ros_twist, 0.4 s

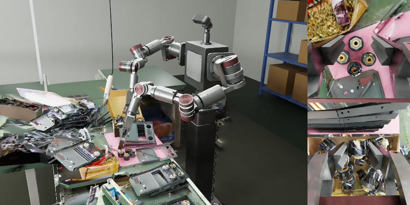R 460 -13 87, 16 17 -97, 97 -19 13, 37. L 587 238 69, 30 -12 -95, -35 -94 1, 48. Camera 938 1738 880, -32 -88 -34, -94 34 0

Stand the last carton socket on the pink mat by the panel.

right_twist: {linear: {x: 0.005, y: -0.001, z: 0.011}, angular: {x: 0.00, y: 0.00, z: 0.00}}
right_gripper: {position: 0.001}
left_twist: {linear: {x: 0.000, y: 0.000, z: 0.000}, angular: {x: 0.00, y: 0.00, z: 0.00}}
left_gripper: {position: 0.050}
